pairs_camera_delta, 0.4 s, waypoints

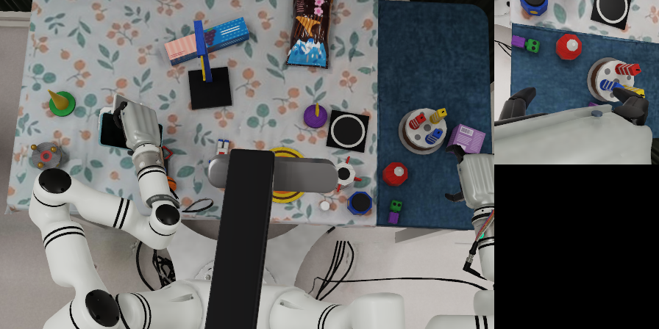R 431 16 1286, -28 -6 96, -2 -100 -7, 87, tips -2 50 131, -2 152 138, -12 91 82, -30 90 78, -49 95 76. L -262 -72 1372, -36 17 92, 4 -98 20, 77, tips 15 50 135, 17 143 143, 22 87 83, 39 88 76, 57 95 71. Camera 1449, 0 -20 -98

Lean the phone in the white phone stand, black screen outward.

R: position x=+0 y=+0 z=+0 rotation rx=+0.0 ry=+0.0 rz=-0.1 grip=+5 thumb thumb_x=+0 thumb_y=+1 thumb_z=+0 index index_x=+0 index_y=-1 index_z=+0 | L: position x=-15 y=-59 z=-11 rotation rx=+1.6 ry=-22.9 rz=+5.5 grip=-45 thumb thumb_x=+0 thumb_y=+0 thumb_z=+0 middle middle_x=+0 middle_y=+0 middle_z=+0
